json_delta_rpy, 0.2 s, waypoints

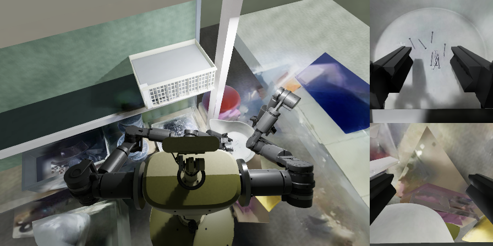R 394 -429 280, -6 -2 -100, -69 -73 6, 78. L 311 -245 258, 9 -71 -70, -98 4 -17, 48. Camera -185 8 1387, 50 1 -86, -1 -100 -2

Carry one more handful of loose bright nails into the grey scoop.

{"right": {"position": {"x": 0.4, "y": -0.5, "z": 0.0}, "rotation": {"roll": -0.1, "pitch": -0.1, "yaw": 0.0}}, "left": {"position": {"x": -0.6, "y": -0.5, "z": 0.9}, "rotation": {"roll": 0.0, "pitch": 0.2, "yaw": -0.1}, "grip": 0.64}}
